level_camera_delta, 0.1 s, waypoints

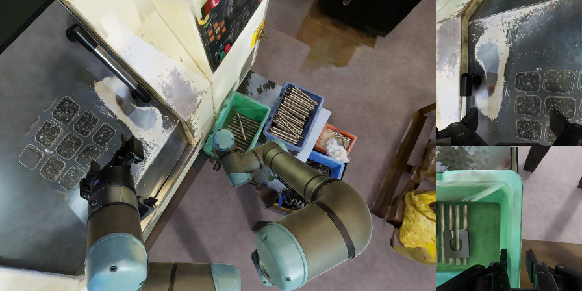R 18 1087 250, 0 100 -1, -44 -1 -90, 27. L -246 538 147, -38 60 70, -77 22 -60, 88. Camera 1236, 0 96 28, 100 0 0

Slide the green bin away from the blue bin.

R500500500500500500517 L500500500500501500500
